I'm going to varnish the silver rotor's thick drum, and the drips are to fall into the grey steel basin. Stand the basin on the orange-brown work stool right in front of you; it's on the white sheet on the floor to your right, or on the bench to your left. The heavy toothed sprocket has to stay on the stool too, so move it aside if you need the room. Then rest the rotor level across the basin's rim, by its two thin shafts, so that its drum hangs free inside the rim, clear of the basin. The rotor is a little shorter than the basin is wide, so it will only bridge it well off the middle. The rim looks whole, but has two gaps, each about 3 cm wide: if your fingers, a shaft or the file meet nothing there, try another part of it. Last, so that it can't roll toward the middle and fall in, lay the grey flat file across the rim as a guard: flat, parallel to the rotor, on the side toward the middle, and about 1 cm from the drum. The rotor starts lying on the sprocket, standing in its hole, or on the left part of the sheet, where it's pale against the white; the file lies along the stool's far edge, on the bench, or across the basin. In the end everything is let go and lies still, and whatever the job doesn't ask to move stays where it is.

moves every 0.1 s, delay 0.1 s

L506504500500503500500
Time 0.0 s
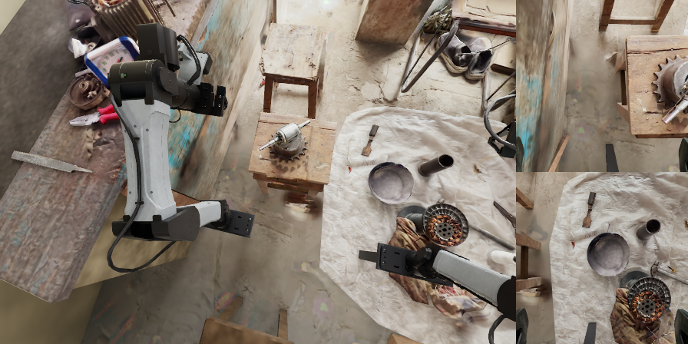C572 R622623294511588545598499478098 L450622334512588546597499476098

L511507499499505501500
L523515499498511502500
L532517499499515502500
L530516501500515502500
L530515502501515502492
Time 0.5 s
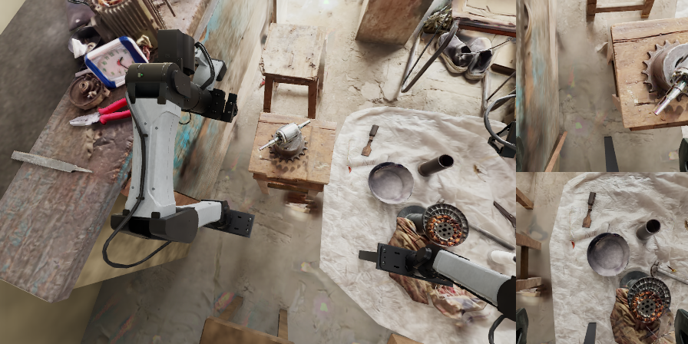C572 R622623294511588545598499478098 L458628332516591539594498465098

L532515503502516503492
L533517503502517503500
L534519503501517503500
L534520505501518502500
L533520505500517502500
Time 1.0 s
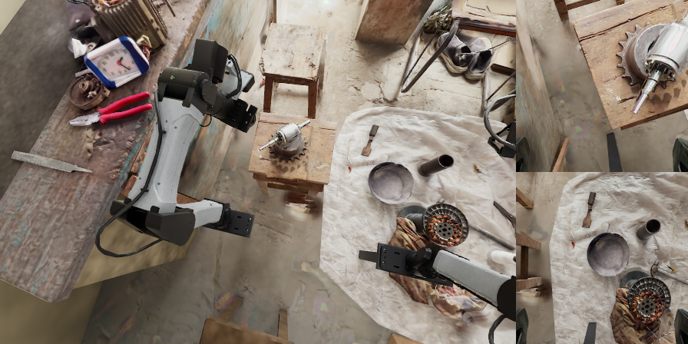C572 R622623294511588545598499478098 L471636330522592532584499446091

L535520504500518502493
L537521504500518502493
L536520503500518502500
L537521503500518502500
L537521502500518501500
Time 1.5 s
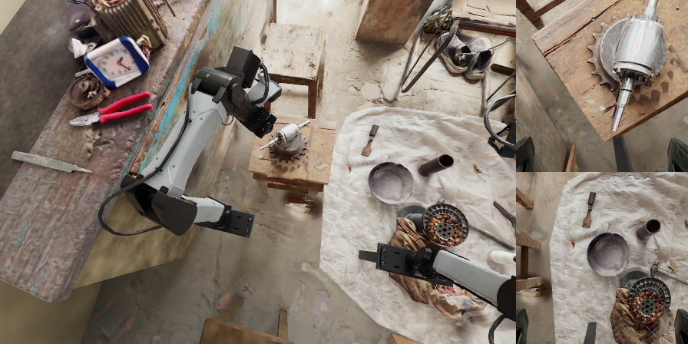C572 R622623294511588545598499478098 L484646330524594523569500428084

L536521501500518501500
L530522502500514500495
L524520504500510499495
L519518504500507498500
L516514504500506498500
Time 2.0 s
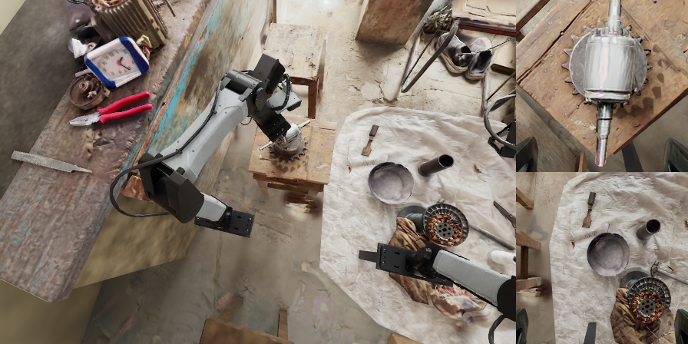C572 R622623294511588545598499478098 L494655330525595517556500417080

L515511503500505498500
L512507502500504498500
L510507501500503498500
L508508501500503498500
L508510501
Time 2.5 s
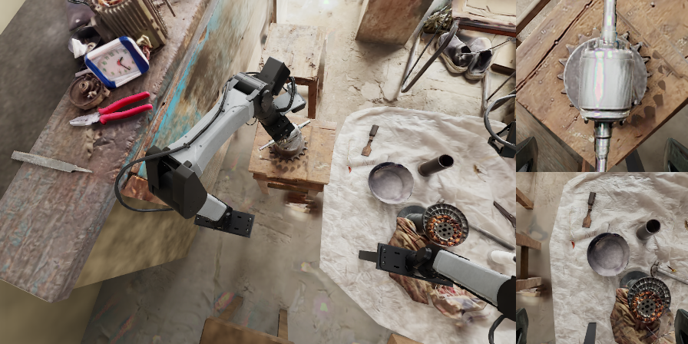C572 R622623294511588545598499478098 L497658331526595516553500415080

L509511501
L509511501
L508507500
L507504500
L507502500
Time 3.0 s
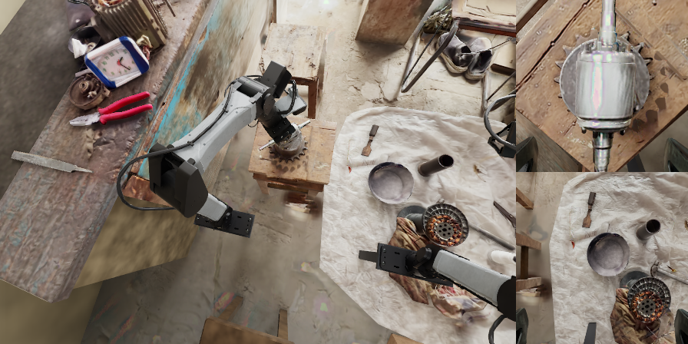C572 R622623294511588545598499478098 L498661331526595516553500415080

L506502500
L506502499
L504502499
L503501499
hold
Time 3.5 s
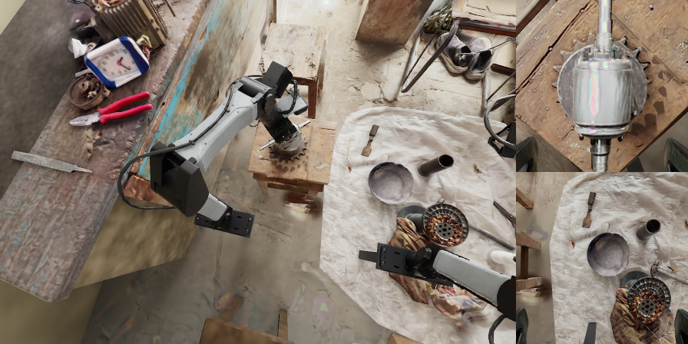C572 R622623294511588545598499478098 L499662331527595516552500414080

hold
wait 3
L501504501
L502507501
L505517503
L507522505500500501500
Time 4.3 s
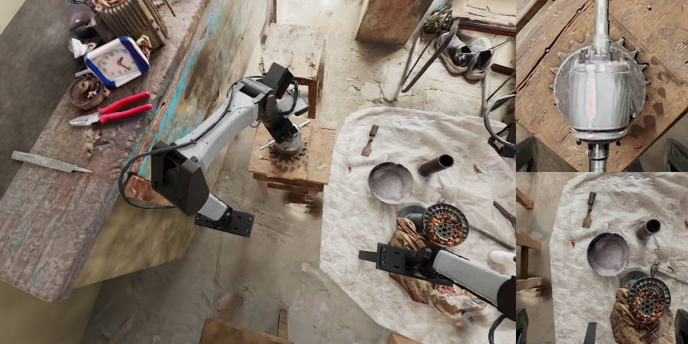C572 R622623294511588545598499478098 L500663331527595515551499414080

L507518506
L507516507
L506512508
L505512507502500500500
L504512507
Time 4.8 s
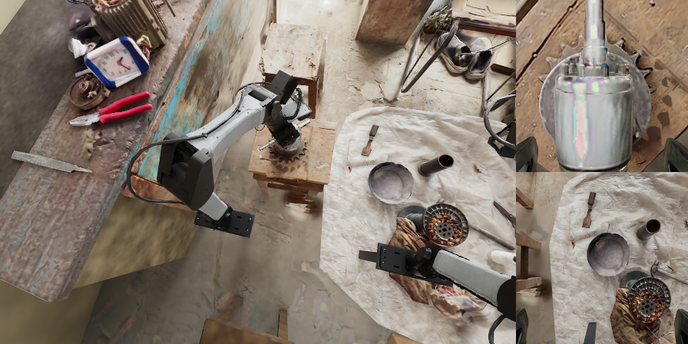C572 R622623294511588545598499478098 L502671332527595513549498413080

L503510506
L502506505
L502505504
L502505504
L502508504
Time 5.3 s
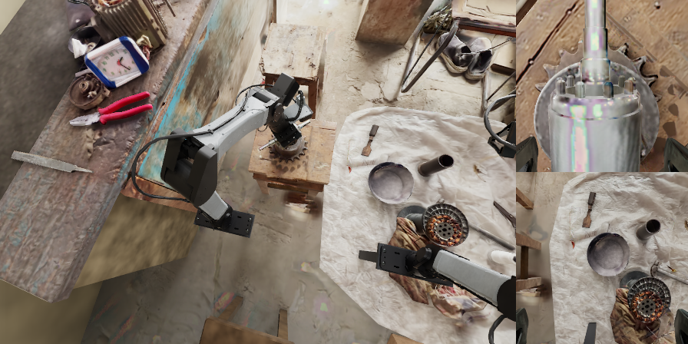C572 R622623294511588545598499478098 L504675333527595514549499413080

L501508504
L500506503
L499502503
L499500503
L499500502
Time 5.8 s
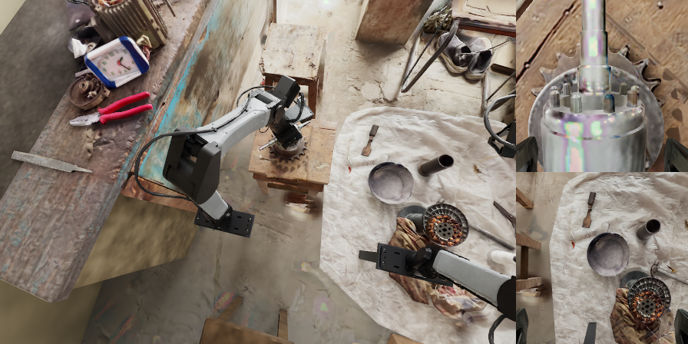C572 R622623294511588545598499478098 L504677333527595514549499413080

L499500502
L499500502
L498500502
L498500502
L499500501
hold
L499500501500499500460
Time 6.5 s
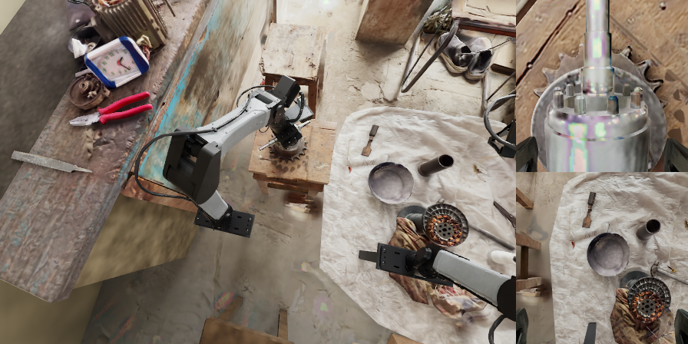C572 R622623294511588545598499478098 L504677334527595514549499413080

L500500501500500500460
L500500500500500500460
L500499500500500500460
L500500500500500500460
L500500500500500500460
